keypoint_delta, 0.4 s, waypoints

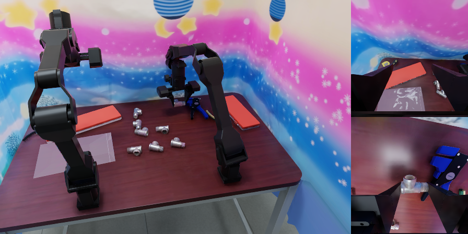R 15 627 995, 2 100 -2, 95 -1 32, 50. L -347 376 845, -17 62 77, 98 0 22, 86. Camera 676, 0 58 82, 100 0 0

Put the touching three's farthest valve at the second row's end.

R548497360543499508456500495 L500500500504500501496500499
